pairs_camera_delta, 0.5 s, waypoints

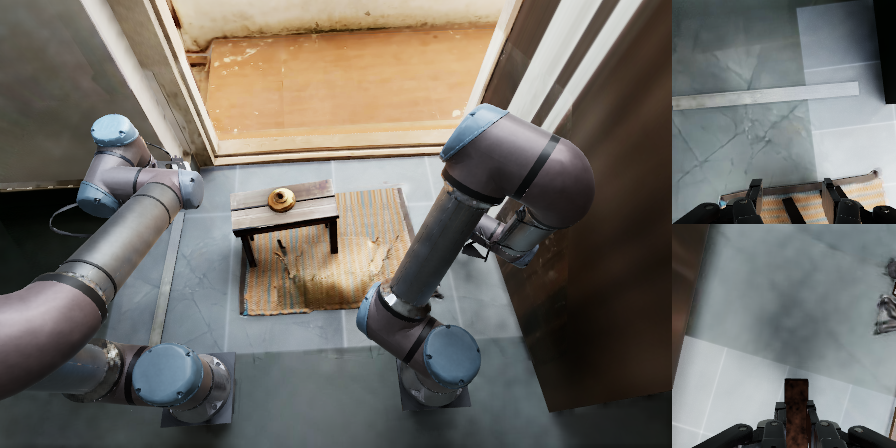R 388 47 1315, 0 49 87, -94 29 -16, 18. L -435 -33 1065, 0 49 87, 8 -87 48, 52. Camera 1055, 0 -49 -87

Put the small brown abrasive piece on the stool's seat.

R: position x=+0 y=-84 z=-151 rotation rx=+0.0 ry=+0.0 rz=+0.0 grip=-18 | L: position x=+0 y=+0 z=+0 grip=+1
